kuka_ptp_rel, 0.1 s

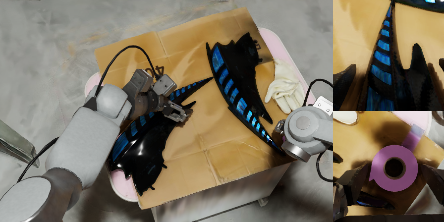R joints -27 25 -38 101 131 12 67, 419 -417 32, 22 -31 -93, -82 -58 0, 72. L joints 2 -91 60 -28 -52 11 35, 636 -170 26, 22 -67 -71, -93 -37 6, 100. Camera 111 56 1039, 44 -16 -88, -33 -94 0

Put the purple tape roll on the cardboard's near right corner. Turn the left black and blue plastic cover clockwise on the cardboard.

R: PTP_REL {A1 0.75, A2 -1.13, A3 0.60, A4 1.84, A5 0.65, A6 -0.16, A7 1.28}
R: GRIP(72.9)
L: PTP_REL {A1 -0.91, A2 2.41, A3 -0.43, A4 -4.44, A5 -0.41, A6 1.99, A7 -1.16}
L: GRIP(100.4)
